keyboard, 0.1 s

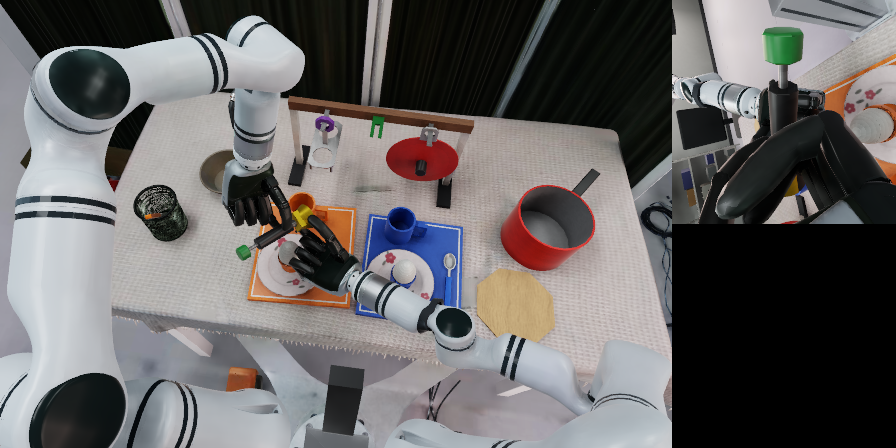R -53 656 356, -25 -59 77, -54 74 40, 55, tips -26 93 124, -40 138 137, -37 79 86, -44 88 62, -63 86 55. L -85 643 332, 64 56 -52, -47 82 31, 19, tips 4 95 111, 24 113 139, 24 83 82, 40 84 70, 57 81 61. Camera 834, 0 88 47, 100 0 0

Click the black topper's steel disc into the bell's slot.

R> z8 L> x19
